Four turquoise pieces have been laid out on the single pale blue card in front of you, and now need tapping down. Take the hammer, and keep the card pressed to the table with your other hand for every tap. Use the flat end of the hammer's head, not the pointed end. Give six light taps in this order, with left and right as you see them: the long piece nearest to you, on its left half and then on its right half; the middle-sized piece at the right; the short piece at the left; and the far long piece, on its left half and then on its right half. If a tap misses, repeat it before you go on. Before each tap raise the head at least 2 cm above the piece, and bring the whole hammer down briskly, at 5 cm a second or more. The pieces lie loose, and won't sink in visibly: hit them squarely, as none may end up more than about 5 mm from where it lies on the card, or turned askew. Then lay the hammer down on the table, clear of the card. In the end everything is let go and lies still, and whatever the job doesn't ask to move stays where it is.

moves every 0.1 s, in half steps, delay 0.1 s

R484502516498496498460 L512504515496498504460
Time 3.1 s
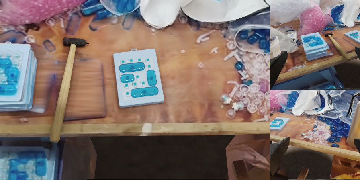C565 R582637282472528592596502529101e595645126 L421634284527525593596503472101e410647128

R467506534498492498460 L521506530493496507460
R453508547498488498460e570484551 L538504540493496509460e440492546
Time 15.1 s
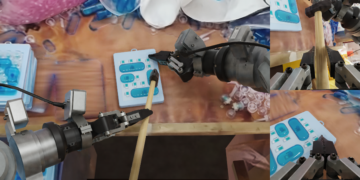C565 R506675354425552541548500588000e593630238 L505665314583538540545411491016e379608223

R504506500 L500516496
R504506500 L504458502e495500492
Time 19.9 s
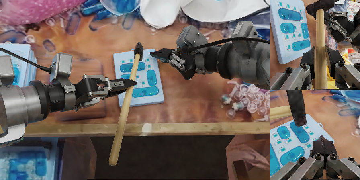C565 R507672354425553541548500588000e594629238 L498663329584542534546411496016e384605230

hold
R500488500 L494500503501500508490
R502478498 L488498505504500518490
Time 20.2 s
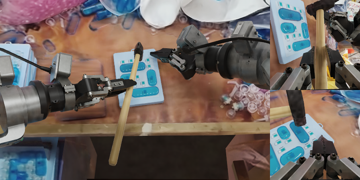C565 R507672354425553540548500588000e594629238 L498663329583543534547412496016e384605230

R513464493502500498514 L481488510507500527490
R525458489502500498509 L475486513507498533490
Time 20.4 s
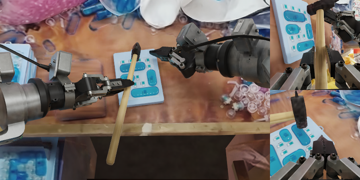C565 R507669353425553540548500588001e595628238 L496663330580549535554416495016e384603231

R533458485500500500514 L471486515510498535490
R534464480500500500507 L471488513510500535490
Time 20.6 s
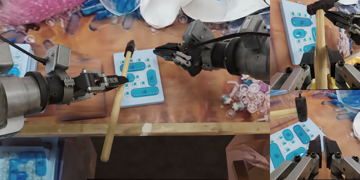C565 R510665352426553541548500588009e598627237 L493663331572558537564424494016e384600232

R540474478500500500514 L469490515508500537490
R540480476500500500510 L471490515508500537490
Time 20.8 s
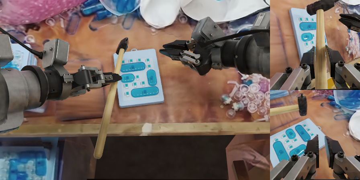C565 R513662351426553541548500588016e601626235 L489663333564566539574433493016e384596233

R538486478500500500514 L475490515508500537490
R532488481500500500510 L473494515508500537490e519458524
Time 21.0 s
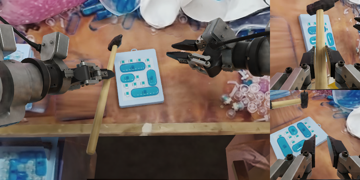C565 R517660348426553541548500588024e605626233 L485662335554574541582444492016e385593235

R522492484500500500514 L471496515508500535490e521456526
R519496488500500498510 L470498517508500537490
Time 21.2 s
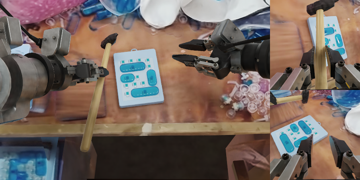C565 R520658347425553541548500588032e607625231 L482662336544579543589455491016e387589237

R509500491500500498506 L468502517506500538490
R504502496 L472502517506500538490
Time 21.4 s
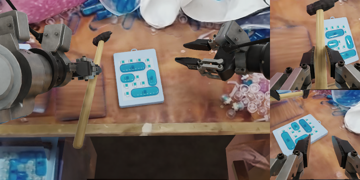C565 R521658346426553541548500588038e608625230 L478662337533583544594468491016e389586239

L468504519506498538490
R504504500e508488501 L470506517506498538490
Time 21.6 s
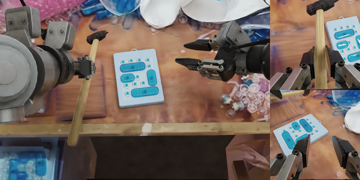C565 R521658346426553541548500588039e608625230 L474663339521586546598481491016e393583242

R504502500e508488501 L469508515506500538490
R504504500 L471508515506500538490
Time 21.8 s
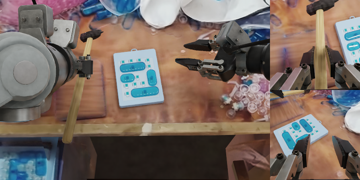C565 R522658346426553541548500588039e609624230 L471663340509587548599494491016e396582245

L472512517506498538490e552470533
L474514517506498538490e558472534
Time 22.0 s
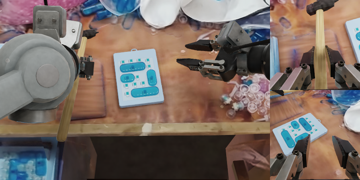C565 R522658346426554541548499588039e609624230 L468664342497587549599508492016e401580248

L471516515504498540490
L473518515504498540490
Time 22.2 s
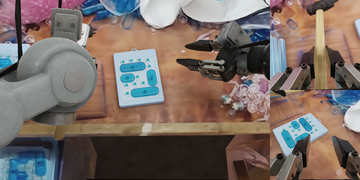C565 R522658345426553541548500588039e609624230 L465666343485585550597521493016e407577251

L481520512504500536490
L483524508503500532490
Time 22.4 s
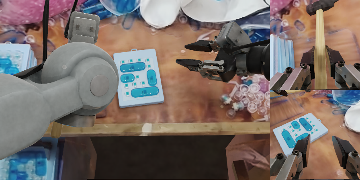C565 R522658345426553541548500588039e609624230 L463667344474582551594534493016e412577255

Re506488501 L483528506502500522490e546492517
Re506486503 L488528505501500510490e531488511
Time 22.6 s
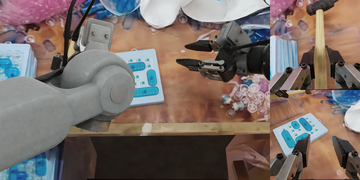C565 R522658345426553541548500588039e609623230 L461669345466579552590543494016e417577257

L485520508501498506490
L489514507503498506490
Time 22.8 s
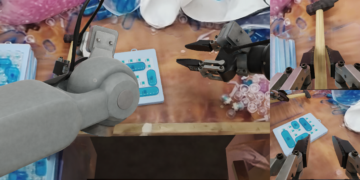C565 R522658346426553541548500588039e610622230 L460672345464578552589545494016e420577258

L496512504
L498514502
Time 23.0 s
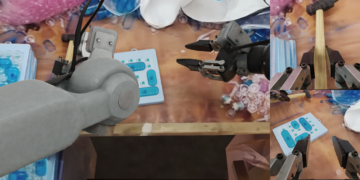C565 R522658346426554541548499588039e610622230 L460673346463577552588546495016e421577258

L496514502e510492503
L498516502e512492503
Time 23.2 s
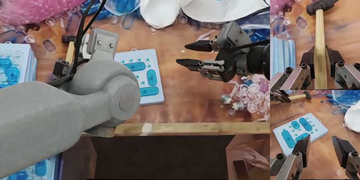C565 R522658345426553541548500588039e610622230 L459675346463577552588547495016e422577258

L496510502
L496502504
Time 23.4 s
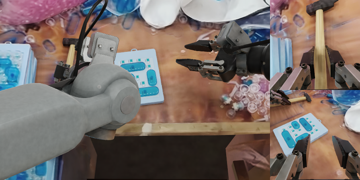C565 R522658345426553541548500588039e610622230 L459677346463577552588547494016e423577258

hold
hold
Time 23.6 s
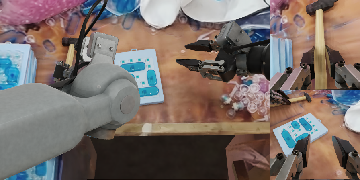C565 R522658345426553541548500588039e610622230 L459677346462577552588547495016e423577259

hold
L500500500500500500514
hold
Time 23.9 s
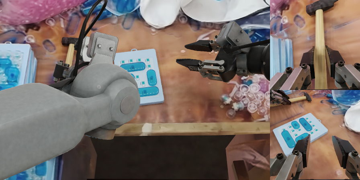C565 R522658345426553541548500588039e610622230 L459677346462576552588547495017e423577259

L506490495
L511484487500500500496
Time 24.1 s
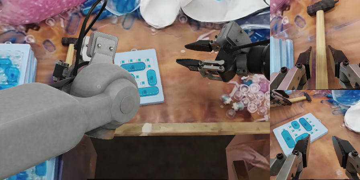C565 R522658345426553541548500588039e610622230 L459676346462576552588547495027e423577258

L521462474500502500504
L528444463
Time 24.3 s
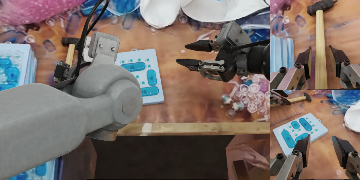C565 R522658345426553541548500588039e610622230 L460674344462576552588548495027e423575258

L532424459500500498518
L532414457500500498514e501434488
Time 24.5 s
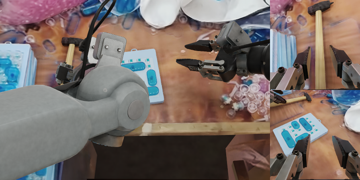C565 R522658345426553541548500588039e610622230 L463668340462576552588548495033e422572258

L525416471500502500514e503432486
L514422484502502502508
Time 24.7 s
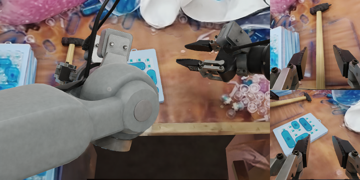C565 R522658345426553541548500588039e610622230 L466660336463577552588547495043e422566256

L505458491502500500505
L504484496
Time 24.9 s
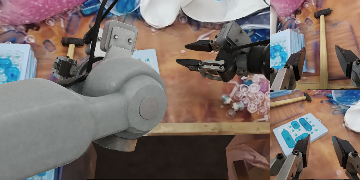C565 R522658345426553541548500588039e610622230 L467654335462576553588547495048e422561255

L496500498
hold
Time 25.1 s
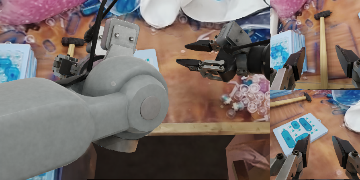C565 R522658345426553541548500588039e610622230 L467653335463576553588547495049e422561255

hold
hold
hold
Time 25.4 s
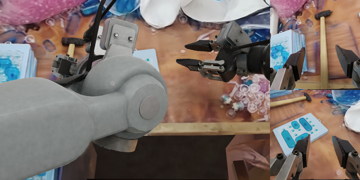C565 R522658345426553541548500588039e610622230 L467653335463576553588547495049e422561255

hold
hold
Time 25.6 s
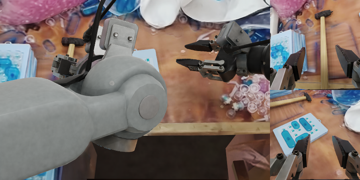C565 R522658345426553541548500588039e610622230 L467653335463576553588547495049e422561255

hold
hold
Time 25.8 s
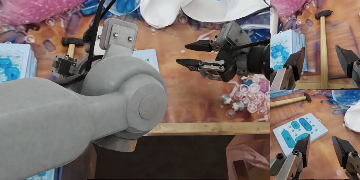C565 R522658345426553541548500588039e610622230 L467653335463576553588547495049e422561255

hold
hold
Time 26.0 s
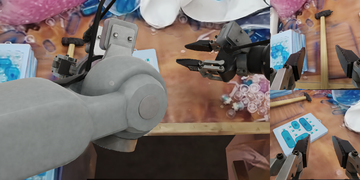C565 R522658345426553541548500588039e610622230 L467653335463576553588547495049e422561255

hold
hold
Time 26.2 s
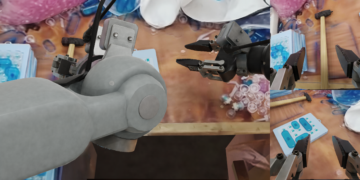C565 R522658345426553541548500588039e610622230 L467653335463576553588547495049e422561255

hold
hold
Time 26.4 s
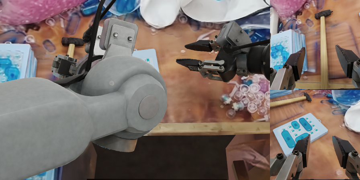C565 R522658345426553541548500588039e610622230 L467653335463576553588547495049e422561255

done
